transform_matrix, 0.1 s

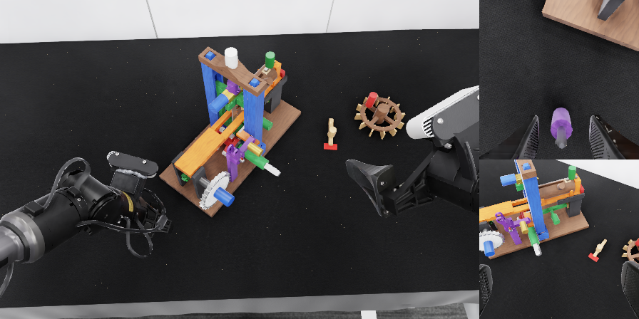R 224 -178 296, 68 40 -61, 50 -87 -1, 98. L 246 170 38, 24 -8 -97, -34 -94 0, 39. Camera 2 -3 704, 47 0 -88, -4 -100 -2
right matrix: 0.535 0.500 0.681 0.224 0.297 -0.866 0.402 -0.178 0.791 -0.013 -0.612 0.296; gripper: 0.098
left matrix: 0.909 -0.343 0.238 0.246 -0.333 -0.939 -0.085 0.170 0.253 -0.002 -0.968 0.038; gripper: 0.039

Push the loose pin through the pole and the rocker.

right matrix: 0.536 0.500 0.680 0.224 0.298 -0.866 0.402 -0.178 0.790 -0.013 -0.613 0.296
left matrix: 0.912 -0.331 0.241 0.249 -0.321 -0.944 -0.083 0.172 0.255 -0.001 -0.967 0.035
